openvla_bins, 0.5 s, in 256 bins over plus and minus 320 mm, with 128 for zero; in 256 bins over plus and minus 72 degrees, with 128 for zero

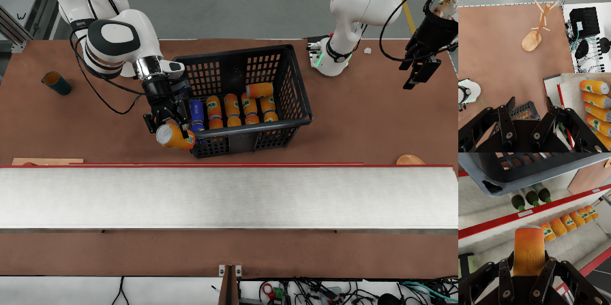R -153 -36 656, 31 95 9, 89 -26 -37, 67. L 484 -205 631, 8 54 84, -25 83 -51, 77. Camera 1019, -1 -32 -95

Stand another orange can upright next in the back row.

114 171 122 116 97 130 76 128 128 128 128 128 128 222
